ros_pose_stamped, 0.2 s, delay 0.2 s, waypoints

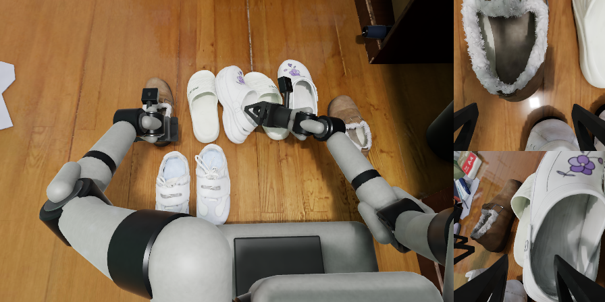R 534 28 130, 49 75 -44, 31 -63 -71, 43. L 482 305 104, 36 -6 -93, -2 -100 5, 89. Camera 50 128 988, 38 -2 -92, -3 -100 1
right_pose: {position: {x: 0.5338, y: 0.0285, z: 0.1305}, orientation: {x: -0.849, y: -0.030, z: -0.307, w: 0.429}}
right_gripper: {position: 0.0434}
left_pose: {position: {x: 0.4820, y: 0.3053, z: 0.1041}, orientation: {x: 0.982, y: -0.007, z: 0.184, w: 0.027}}
left_gripper: {position: 0.0890}

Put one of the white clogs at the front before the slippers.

right_pose: {position: {x: 0.5333, y: 0.0290, z: 0.1302}, orientation: {x: -0.848, y: -0.032, z: -0.309, w: 0.429}}
left_pose: {position: {x: 0.5007, y: 0.3185, z: 0.0923}, orientation: {x: 0.962, y: 0.075, z: 0.263, w: 0.016}}
left_gripper: {position: 0.0900}
